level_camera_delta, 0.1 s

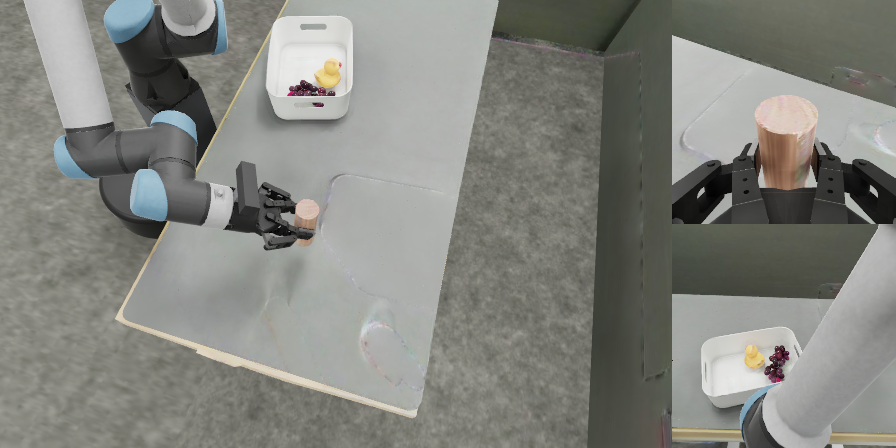R -65 755 391, 83 55 11, 18 -6 -98, 41. Camera 885, 0 89 46, 100 0 0

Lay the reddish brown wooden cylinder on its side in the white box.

R496485578487489520460
